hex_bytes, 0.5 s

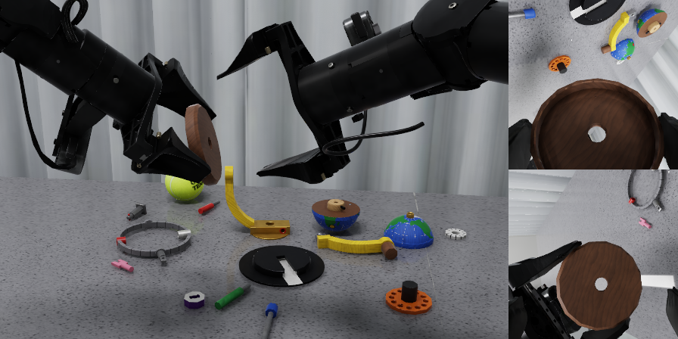R -1 151 606, -75 43 51, 41 90 -15, 100. L -60 179 624, 71 62 33, -4 -43 90, 87. Camera 391, 0 32 95, 100 0 0

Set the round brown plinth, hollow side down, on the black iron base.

8008008008008008000007947BA7B580677378B881
